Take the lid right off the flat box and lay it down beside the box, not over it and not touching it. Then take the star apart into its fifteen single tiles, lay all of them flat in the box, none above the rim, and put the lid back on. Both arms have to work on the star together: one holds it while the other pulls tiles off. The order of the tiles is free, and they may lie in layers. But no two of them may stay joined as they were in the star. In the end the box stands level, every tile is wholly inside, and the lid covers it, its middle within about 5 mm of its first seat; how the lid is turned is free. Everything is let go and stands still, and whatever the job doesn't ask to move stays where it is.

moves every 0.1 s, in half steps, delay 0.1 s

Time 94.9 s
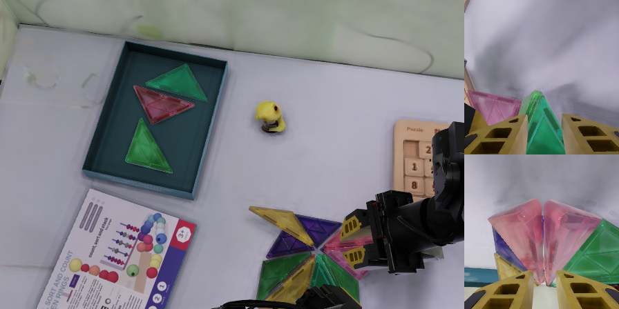C569 R539693289441581496510502400016 L536694268558577527450560437025

L510474498502498491490
L510474498502498491490
L508474500502498491490
L509474502502498491490
L509476504502498491490
R504502501 L509480504503498493490
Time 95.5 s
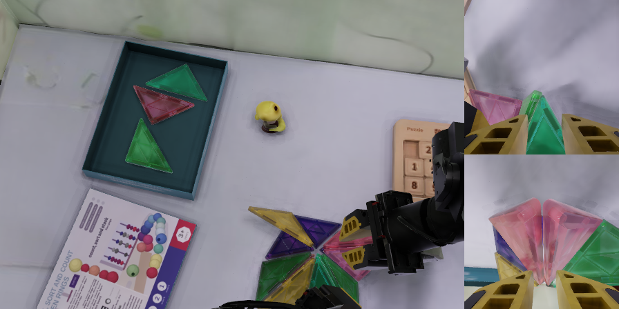C569 R539692289440580495509501400016 L536693268558577526451559436024

R504502501 L511484506503498493490
R504502501 L511486506503498493490
R504502501 L511486506503498493490
R504502501 L511486506503500493490
R504502501 L509482502503500495490
R504502501 L508478498
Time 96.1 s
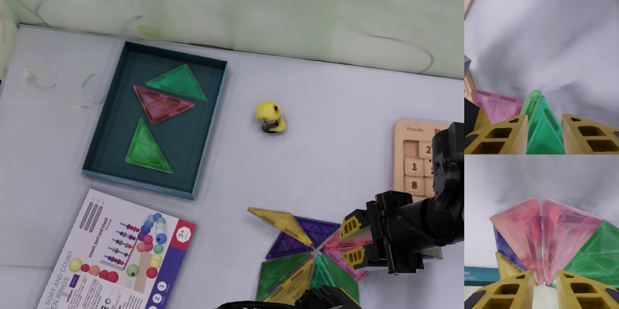C569 R539692289440580495509501400016 L536692268559577526451559436024

R504502501 L508478498
R504502501 L506486501
L488528490496504509490
L470564481490506522490
